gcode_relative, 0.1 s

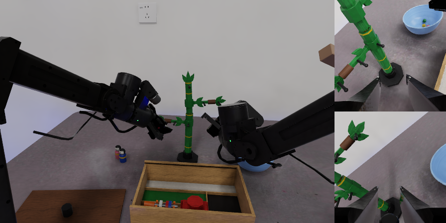R 429 -88 168, 95 9 -31, -13 -78 -62, 26. L 423 80 174, 58 -61 -54, -80 -56 -23, 31. Camera -195 -17 478, 92 14 -38, 15 -99 0

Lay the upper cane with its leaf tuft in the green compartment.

T1 G91 G1 X3.2 Y-4.7 Z10.5 A6.7 B-1.0 C0.6 S26.1
T2 G91 G1 X10.8 Y-7.5 Z14.6 A-6.2 B-2.5 C2.3 S31.8
